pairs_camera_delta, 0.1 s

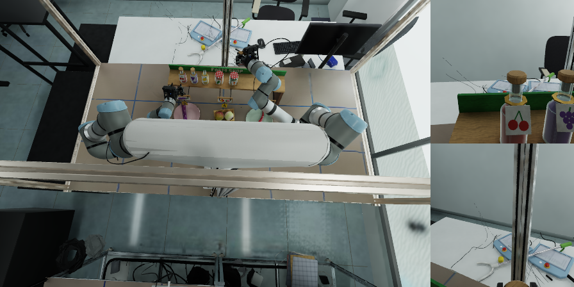R 161 -568 1208, -32 -68 65, 93 -34 10, 31. L -282 -427 1396, 13 -81 57, 99 12 -6, 62. Camera 1540, -1 -29 -96

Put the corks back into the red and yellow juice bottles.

R: position x=-15 y=-7 z=+21 rotation rx=-0.6 ry=+2.2 rz=+2.1 grip=-14 | L: grip=+1
